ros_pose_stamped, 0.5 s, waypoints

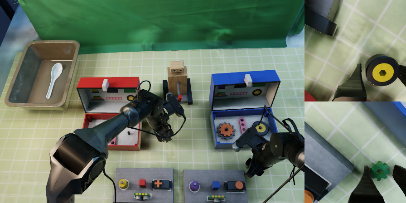R 245 -240 13, 8 7 -99, 72 -70 0, 47. L 354 63 14, 5 -9 -99, -86 -51 0, 67. Camera -2 5 851, 49 10 -87, 5 -100 -8
right_pose: {position: {x: 0.2452, y: -0.2400, z: 0.0127}, orientation: {x: -0.920, y: -0.388, z: -0.049, w: 0.019}}
right_gripper: {position: 0.0471}
left_pose: {position: {x: 0.3542, y: 0.0629, z: 0.0140}, orientation: {x: 0.867, y: -0.496, z: 0.046, w: 0.026}}
left_gripper: {position: 0.0665}

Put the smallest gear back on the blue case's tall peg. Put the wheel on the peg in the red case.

right_pose: {position: {x: 0.2438, y: -0.2397, z: 0.0107}, orientation: {x: -0.920, y: -0.387, z: -0.049, w: 0.021}}
right_gripper: {position: 0.0000}
left_pose: {position: {x: 0.3534, y: 0.0635, z: 0.0130}, orientation: {x: 0.865, y: -0.499, z: 0.045, w: 0.026}}
left_gripper: {position: 0.0121}
